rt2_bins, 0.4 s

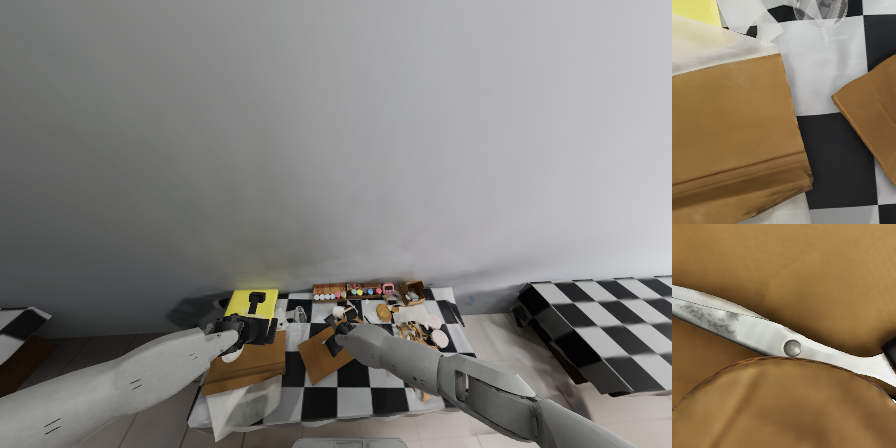R 468 45 62, 19 11 -98, 58 -81 2, 79. L 410 305 363, 42 -2 -91, -7 -100 -1, 89. Base. Camera 156 60 1021, 77 0 -64, 0 -100 0

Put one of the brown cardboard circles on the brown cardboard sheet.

0 116 162 128 119 139 135 41 128 128 128 128 128 128 0 128 128 128
